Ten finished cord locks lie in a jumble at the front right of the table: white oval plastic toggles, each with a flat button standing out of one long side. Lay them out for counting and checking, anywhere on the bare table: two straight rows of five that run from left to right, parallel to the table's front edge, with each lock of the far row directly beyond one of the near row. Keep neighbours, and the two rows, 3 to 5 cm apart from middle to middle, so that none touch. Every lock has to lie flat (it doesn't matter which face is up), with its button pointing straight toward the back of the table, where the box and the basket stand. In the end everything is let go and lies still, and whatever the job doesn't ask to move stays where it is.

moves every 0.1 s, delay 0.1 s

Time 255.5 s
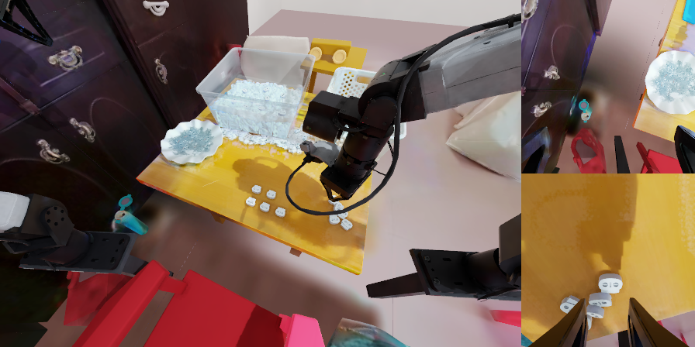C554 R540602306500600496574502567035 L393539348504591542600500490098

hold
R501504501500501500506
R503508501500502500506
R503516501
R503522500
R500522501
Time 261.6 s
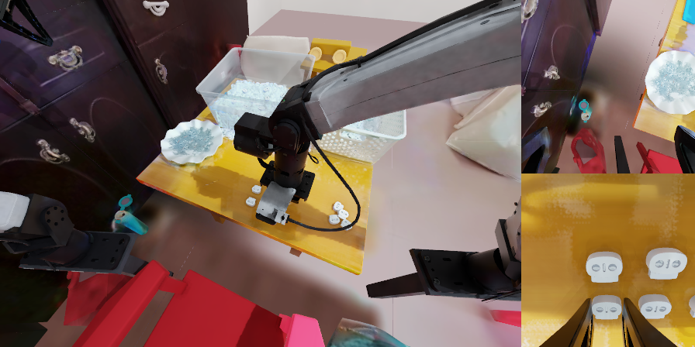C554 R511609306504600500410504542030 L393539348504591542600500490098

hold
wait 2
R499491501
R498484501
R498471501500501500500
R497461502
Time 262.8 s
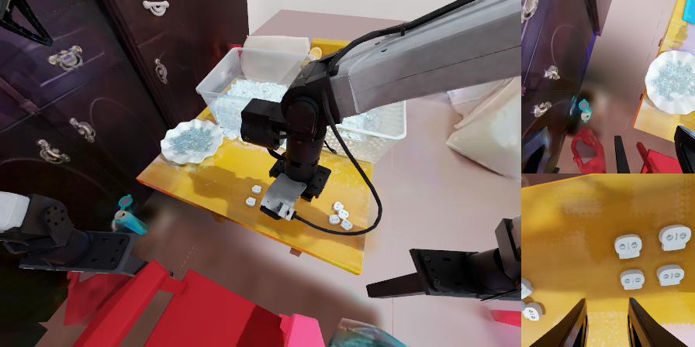C554 R522600301508600497424509565034 L393539348504591542600500490098

R542495483503566504500
R533499487504562505500
R526502491505557506500
R511503498505542506500
R502502502504529506500
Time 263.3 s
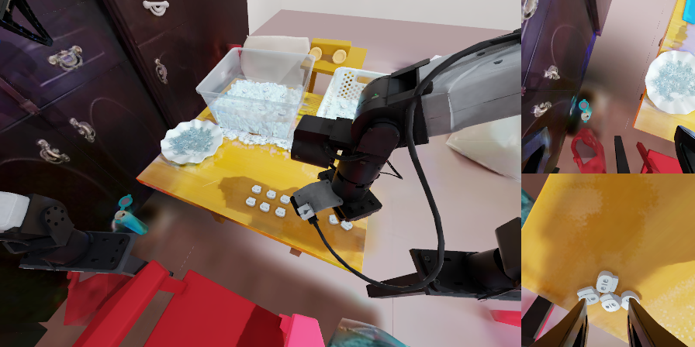C554 R540602293509599494482507598034 L393539348504591542600500490098

R493499506504517507500
R492496507504511507500
R492494506503507506500
R493493506503504506500
R493493506503503506500
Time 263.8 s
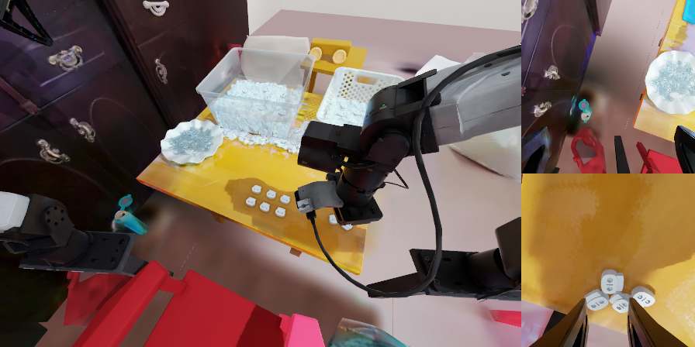C554 R540603293508600495494506600034 L393539348504591542600500490098

R493493506503503505500
R494494505502502504500
R497497503501501502500
R498499502
R499499502
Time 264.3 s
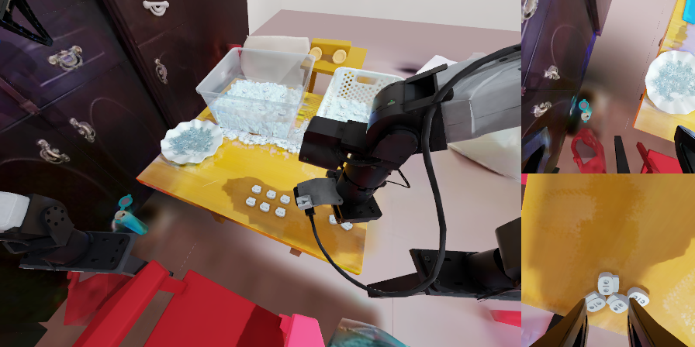C554 R539602293504600496495504600034 L393539348504591542600500490098

R499499502
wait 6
R500503499500500501500
R501507498501501501500
R501515498
R503523497
R502524498
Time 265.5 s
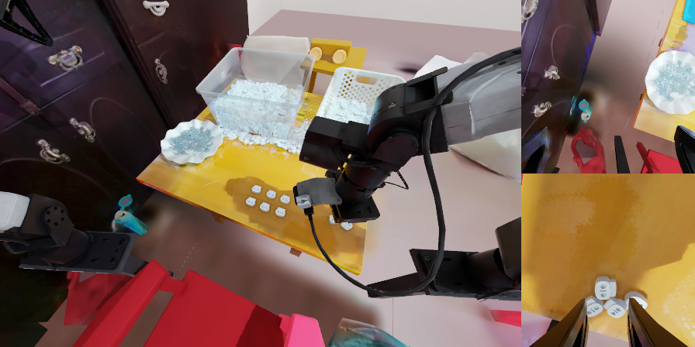C554 R538604294501600497496503600034 L393539348504591542600500490098

R500523499
R500519498
R502515497
R504512497499500497500
R505511496499500496500
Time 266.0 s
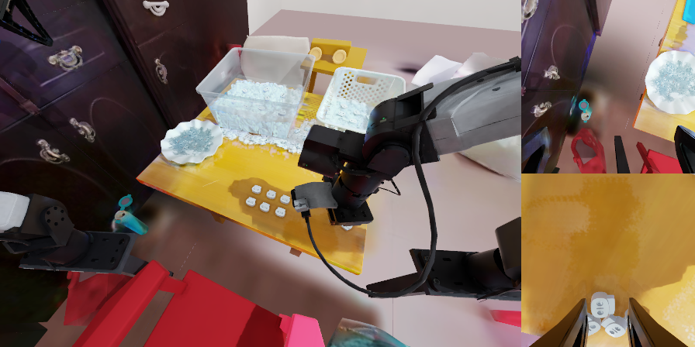C554 R537607294499600498497502600034 L393539348504591542600500490098

R506511496498500496500
R506509496499500496500
R505505498
R502502499
hold
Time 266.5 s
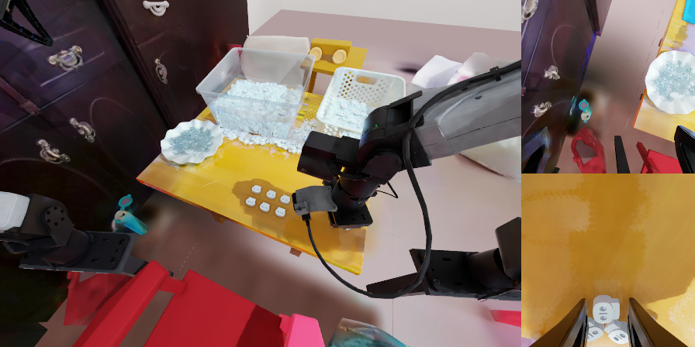C554 R538609294502600497497503600034 L393539348504591542600500490098

hold
hold
R500500500500500500480
R500500500500500500480
R500500499500500500489
hold
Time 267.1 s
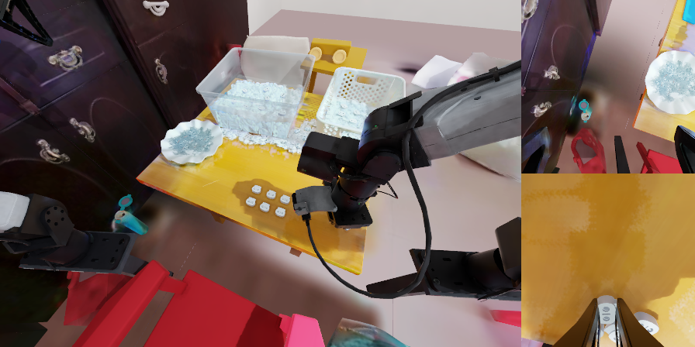C554 R538610294502600497498503600016 L393539348504591542600500490098

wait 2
R499492501
R498484501
R498472501
R495461502
R483463502501506502500
R475470501501511502500
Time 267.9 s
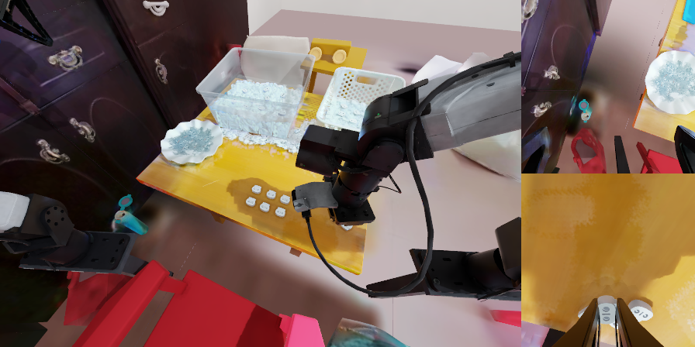C554 R537604294504600497498504600016 L393539348504591542600500490098

R461485499500520501500
R454498499499526499500
R455509500499530498500
R459513501499532499500
R475514502500528500500
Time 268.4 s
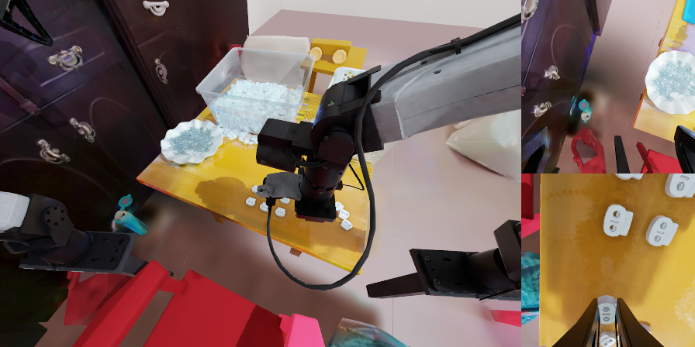C554 R521603294503600497521503598016 L393539348504591542600500490098

R486515502500523501500
R493512502500515502500
R494510501500508502500
R496507501500504502500
R497504501
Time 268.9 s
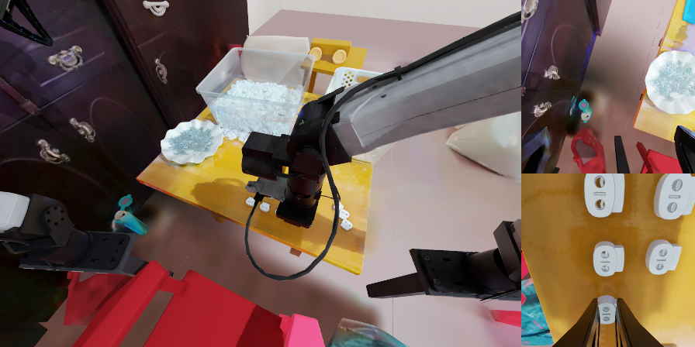C554 R517608294502600497542502591016 L393539348504591542600500490098

R498502501
R498500501
hold
hold
hold
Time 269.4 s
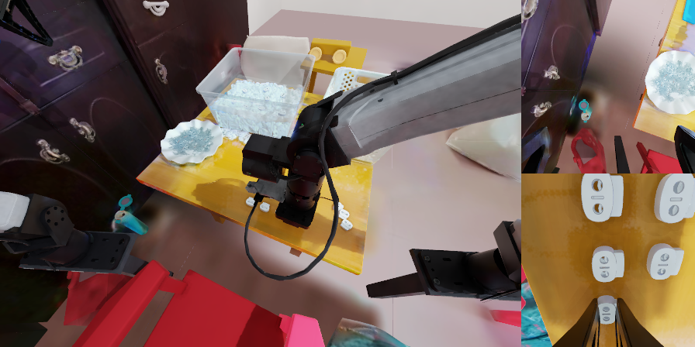C554 R516609294501600497543502590016 L393539348504591542600500490098

hold
hold
R500500500500500500518
R499500500500500500518
R499500500500500500511
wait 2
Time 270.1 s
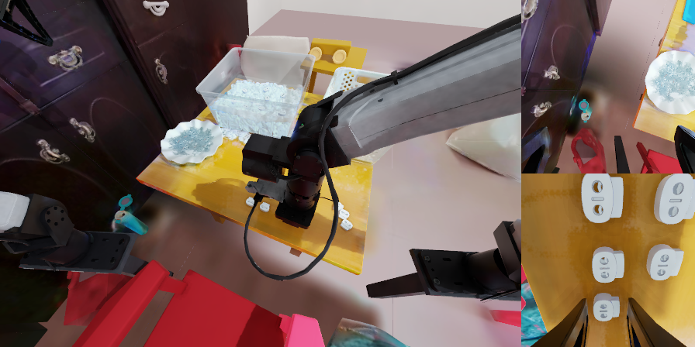C554 R516609294501600497543502590033 L393539348504591542600500490098

hold
R499492500
R498485501
R498473501
R498463501500501501500
R509467500502511502500
R519472499505521503500
R532480500508537505500
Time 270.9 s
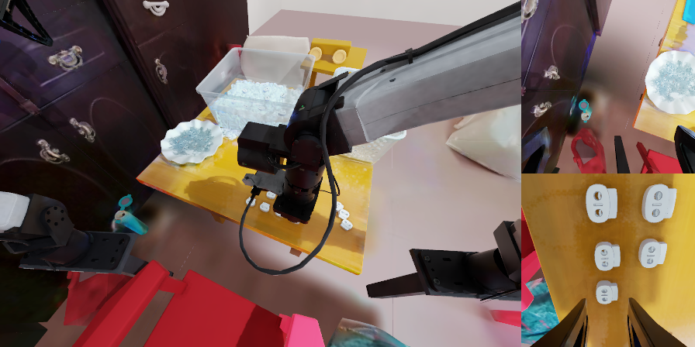C554 R517601294500600497549502587033 L393539348504591542600500490098

R539487502510549506500
R541491506512558510500
R538491510514564514500
R536493512514566518500
R534495513514567520500
